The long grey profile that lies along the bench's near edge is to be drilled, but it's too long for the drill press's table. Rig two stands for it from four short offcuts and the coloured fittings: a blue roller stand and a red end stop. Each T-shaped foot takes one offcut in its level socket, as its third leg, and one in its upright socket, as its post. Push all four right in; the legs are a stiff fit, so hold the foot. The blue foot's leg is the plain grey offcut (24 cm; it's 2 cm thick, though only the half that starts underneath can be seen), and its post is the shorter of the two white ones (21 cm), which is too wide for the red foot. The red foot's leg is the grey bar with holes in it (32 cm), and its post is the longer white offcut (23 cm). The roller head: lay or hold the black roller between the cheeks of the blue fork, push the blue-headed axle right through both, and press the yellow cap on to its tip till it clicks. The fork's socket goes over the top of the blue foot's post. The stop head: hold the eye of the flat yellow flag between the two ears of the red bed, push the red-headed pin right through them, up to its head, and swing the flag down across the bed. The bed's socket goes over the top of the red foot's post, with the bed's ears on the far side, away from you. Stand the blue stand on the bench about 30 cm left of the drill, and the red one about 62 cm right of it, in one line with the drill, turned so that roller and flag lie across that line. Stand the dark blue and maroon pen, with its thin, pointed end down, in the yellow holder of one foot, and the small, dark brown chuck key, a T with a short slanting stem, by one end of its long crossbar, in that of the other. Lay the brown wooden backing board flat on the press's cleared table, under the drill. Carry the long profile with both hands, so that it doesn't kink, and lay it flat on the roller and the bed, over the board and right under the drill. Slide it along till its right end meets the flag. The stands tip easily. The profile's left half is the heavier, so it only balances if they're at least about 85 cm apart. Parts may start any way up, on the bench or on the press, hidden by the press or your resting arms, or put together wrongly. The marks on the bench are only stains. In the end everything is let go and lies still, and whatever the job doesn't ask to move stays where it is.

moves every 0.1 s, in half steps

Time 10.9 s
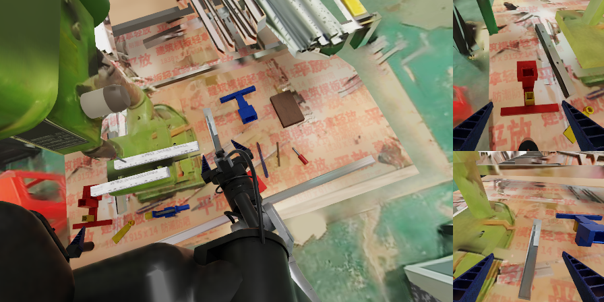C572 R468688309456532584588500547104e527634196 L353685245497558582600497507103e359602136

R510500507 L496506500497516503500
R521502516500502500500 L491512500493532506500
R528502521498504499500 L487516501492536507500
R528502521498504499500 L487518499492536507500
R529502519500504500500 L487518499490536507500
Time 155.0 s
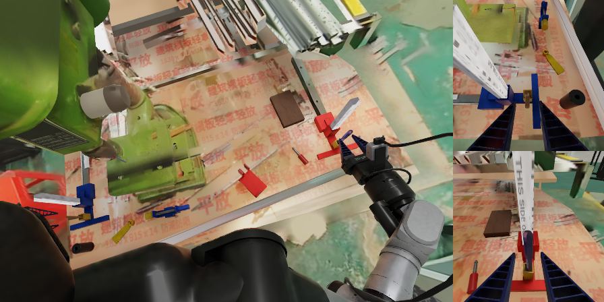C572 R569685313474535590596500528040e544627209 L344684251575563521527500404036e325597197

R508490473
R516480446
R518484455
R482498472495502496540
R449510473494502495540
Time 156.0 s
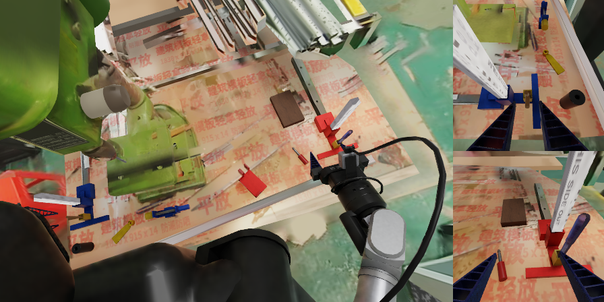C572 R553690307478544587597498525095e539625196 L344684251575563521527500404036e325597197

R449528545e517500525
R456526550496498498500
R459528552
R462526555498496499500
R466528555496496498500
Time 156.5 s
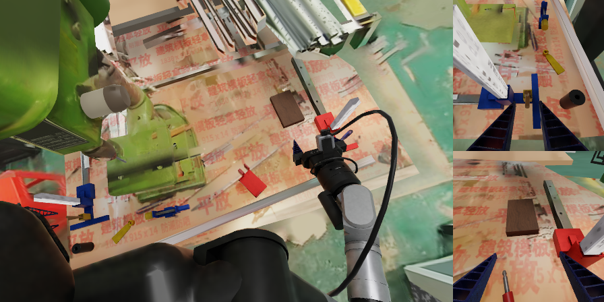C572 R543697321477546586596498527095e543627205 L344684251575563521527500404036e325597197

R471524550
R473520541
R479518532496498498500
R488510521e512498527
R492508518495496498500
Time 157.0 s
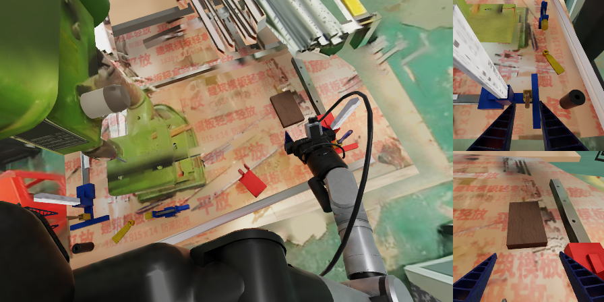C572 R538701329476549584596498528095e546628215 L344684251575563521527500404036e325597197

R494512517492494499500
R494508517492492499500
R494510513492494499500
R494508513492494499500
R495508511492496499500
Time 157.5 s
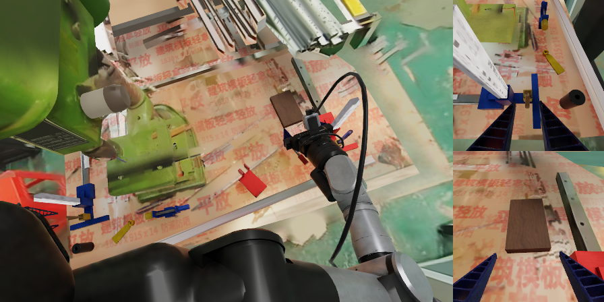C572 R537703333473555579594500533095e551624223 L344684251575563521527500404036e325597197

R497506512493496497500
R496506509495496498500
R498504505
hold
hold
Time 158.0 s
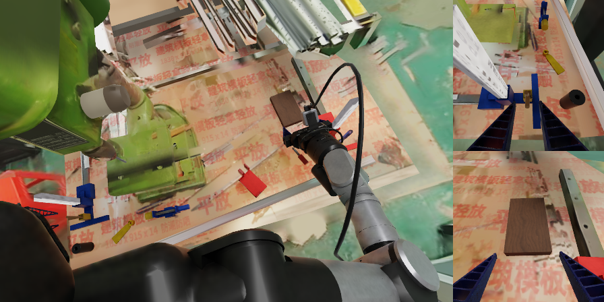C572 R536704335472558577594500534095e552623228 L344684251575563521527500404036e325597197

hold
R492514518
R485528539
R480530544
R485528539
R491518525
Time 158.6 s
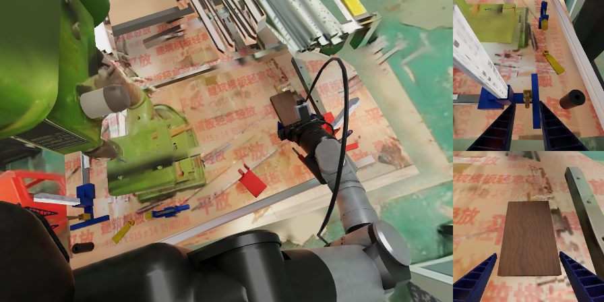C572 R533710344471558576594500535095e547628235 L344684251575563521527500404036e325597197

R498510510
R501504503500500500460
R502502501500500500460
R502498501502500501460
R502498501502500501460
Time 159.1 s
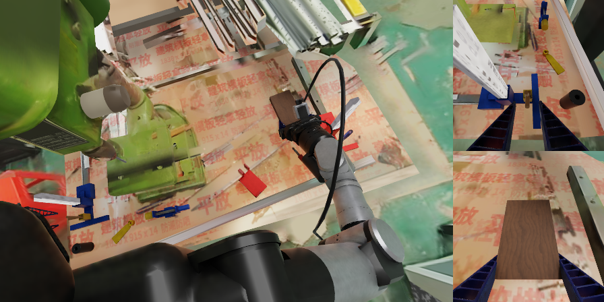C572 R532711344471558576593500536081e546629237 L344684251575563521527500404036e325597197

R502498501500502500460
R504498502500502500460
R493466497502498501490
R484434493501496503490
R454426475504486502490
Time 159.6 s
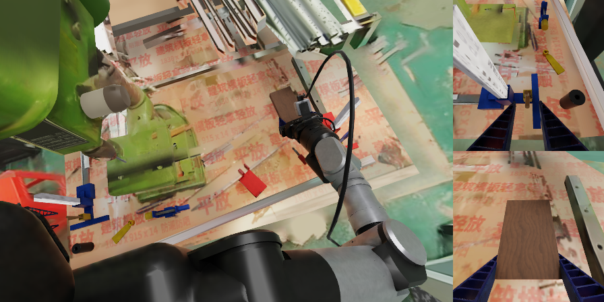C572 R530703343469557576593501537081e552623235 L344684251575563521527500404036e325597197

R423434457505478504490
R416436449506478507490
R420430453508480506490
R421430456506480505490e530446483
R419430455506478507490e526446490
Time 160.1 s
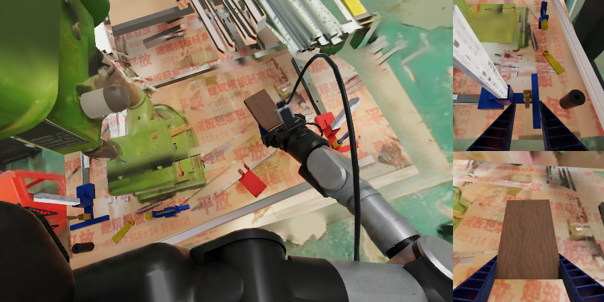C572 R512688332454552572585503552081e559611228 L344684251575563521527500404036e325597197

R418432452506478507490
R420432453506480507490
R419430457504476506490
R416432458504474506490
R416432458502474505490
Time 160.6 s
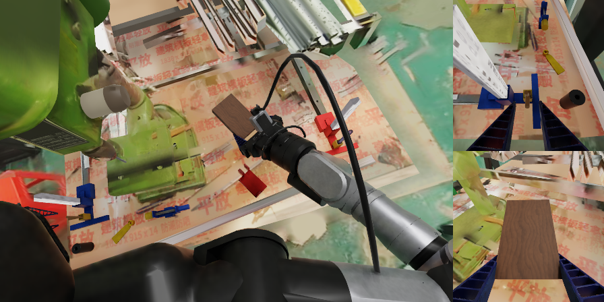C572 R490671320437547562572505570081e563601227 L344684251575563521527500404036e325597197

R414432457500474504490
R415432460502472505490
R413432459499470506490e503468532
R424446464501474503490
R434458471502476501490
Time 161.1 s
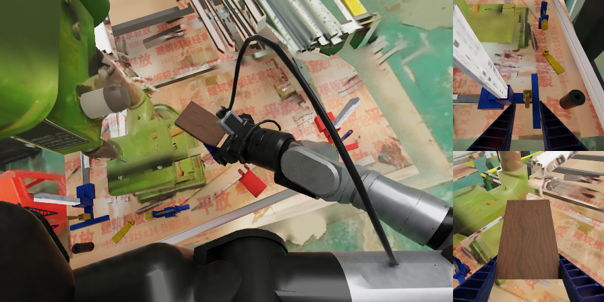C572 R468654308421544542550508586081e565589237 L344684251575563521527500404036e325597197

R440466469500478500490
R462476481502486501490
R460484478503484499490
R446486469502480496490e484454570
R436482467502476495490e477444582
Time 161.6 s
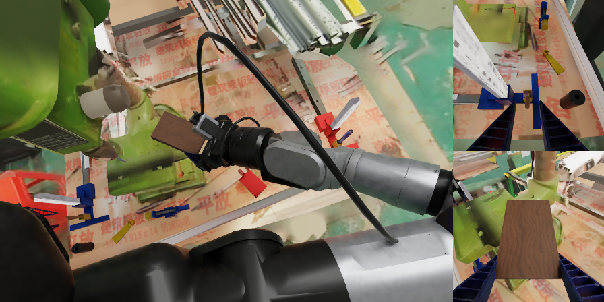C572 R455650301416546529535506593081e563583249 L344684251575563521527500404036e325597197

R438488463503470493490
R435488464505466494490
R459490479502478496490
R462492483503476497490
R452494474503468493490
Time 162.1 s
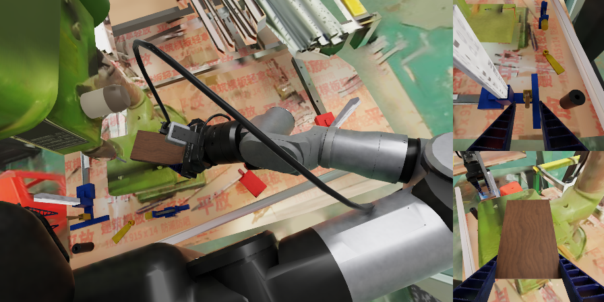C572 R444648294414550510513503599081e559585260 L344684251575563521527500404036e325597197

R442490472505464494490e464552552
R445490475505464494490
R465494484502478496490
R472494490502484496490
R472500483502480496490
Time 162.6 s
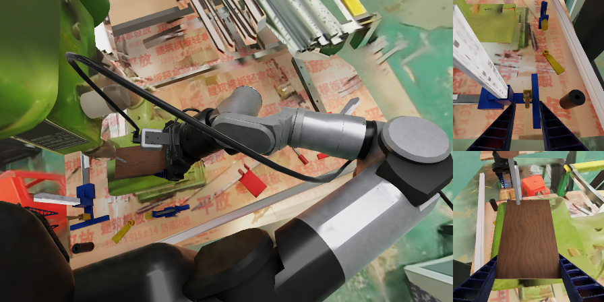C572 R433648288418556489487501599081e550595270 L344684251575563521527500404036e325597197

R469496486503480499490
R476498489501486498490
R485496493501492498490
R493504497
R496510498
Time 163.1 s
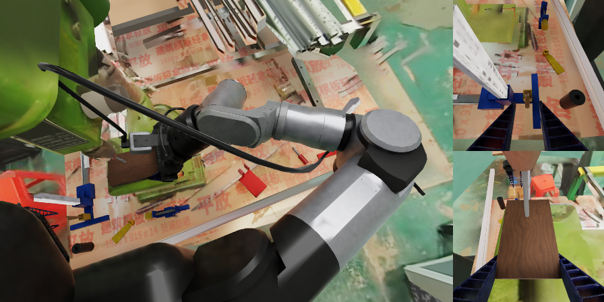C572 R428648285421558480476500597081e544599275 L344684251575563521527500404036e325597197

R496514498
R496514500500498500490
R496512498
R496510498
R496504498
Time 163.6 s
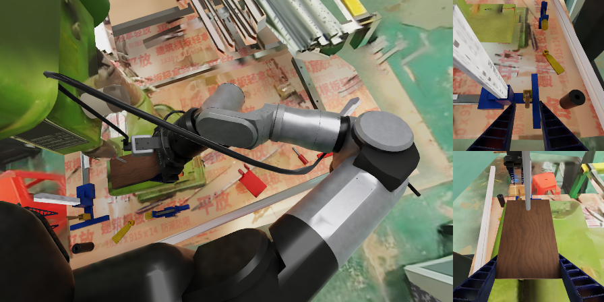C572 R428651285421558479475500597081e544601276 L344684251575563521527500404036e325597197

hold
hold
hold
R497498501499500502516 L528498495501502498516
R499500502500500500516 L560494489504502495516
R500500500500500500513 L551494490502502495509
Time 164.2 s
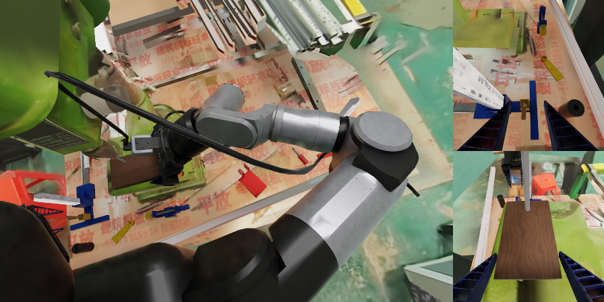C572 R427651285421558479475500597094e543602276 L349683250575562522527501404050e325594194

R524482506 L547498488
R547466512 L552500491503502499500
R542470514 L550500487
R548492502 L546502490
R563504491 L552504492
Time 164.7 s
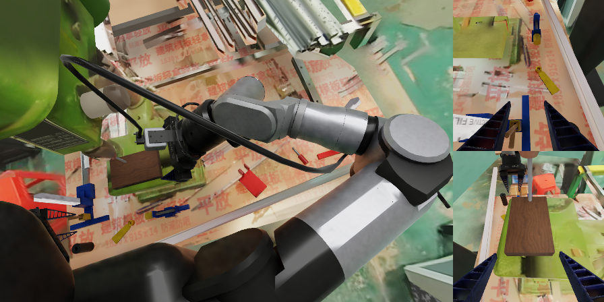C572 R436646286421557479474499597095e550595271 L360684248576561522526502403051e324591190

R563508491 L553504489
R558520484 L549506489499502502500
R555534476501500498500 L549508493
R556540473501502498500 L553508495
R533522484 L533506495
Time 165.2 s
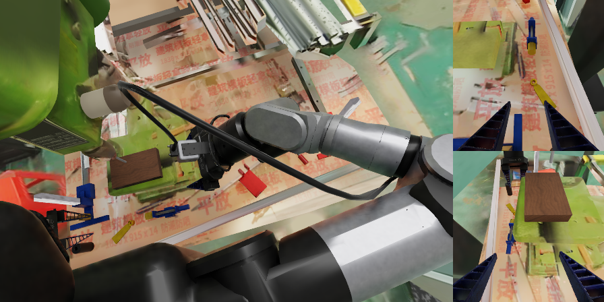C572 R452653282421558480475499597095e559587260 L373685247576562521525502403051e324590189

R516534479 L533506500
R511550470503502499500 L541512505497502501500
R514562458 L553510509
R508536473 L533504508
R495538476499502497460 L532504506
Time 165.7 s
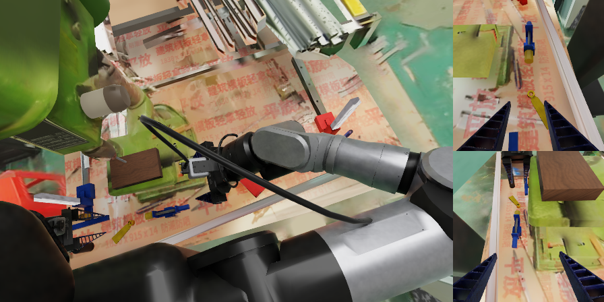C572 R455664276422559482476498597088e560590256 L382688248576562520525501403051e324592191

R485554474502502496460 L540510509499502502500
R480560462497500497465 L552508510
R488536477499500497484 L533504508
R489538480499500497494 L532506506
R484552473 L540510509499502502500
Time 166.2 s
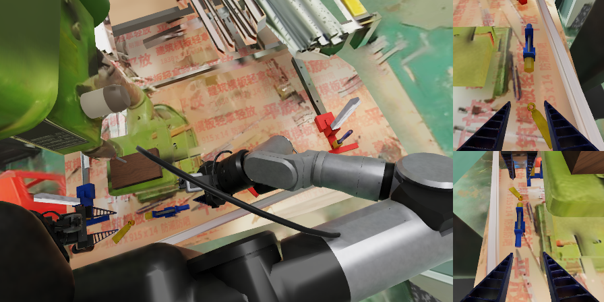C572 R451677269423562483477498597046e558599256 L391691250575564519524501403051e325595194

R482558466499500497500 L549508509
R490538478 L533504508
R490530483499500497500 L526504505
R491532487 L525504507499502502500
R492530483 L526504505
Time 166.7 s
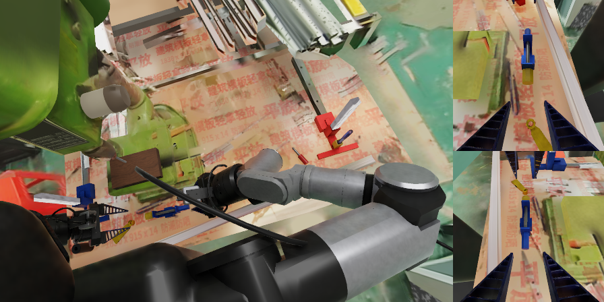C572 R448687264424563483477499597046e555608255 L399692251574564518523500403051e325597198

R495524487499502497500 L522502505
R496520489 L516502503
R496516489 L514502504
R499514493 L512502503
R499512493 L510500502
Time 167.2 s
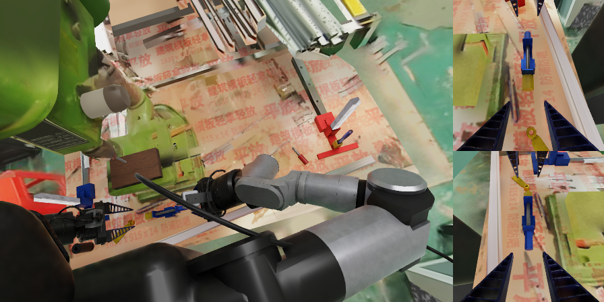C572 R447691262425564483478499598046e554612253 L402693252574564517523500403051e326599200

R498510495 L510500502
R498510495 L510500502
R498510495 L510500502
R500510496 L508500501
R500506496 L506500501
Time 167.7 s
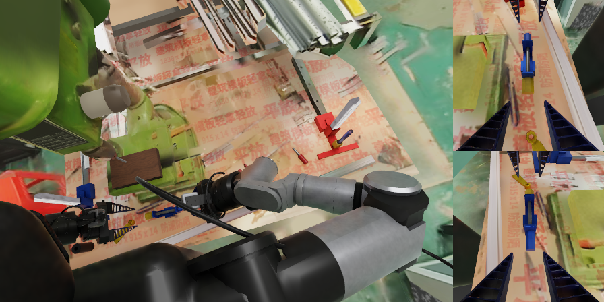C572 R447693261425564483478499598046e553614253 L404693252574564517523500403051e326600201

hold
hold
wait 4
R482514501 L514514504500502496500
R467524500 L525524507500504491500
R472520498 L520522505501502494500
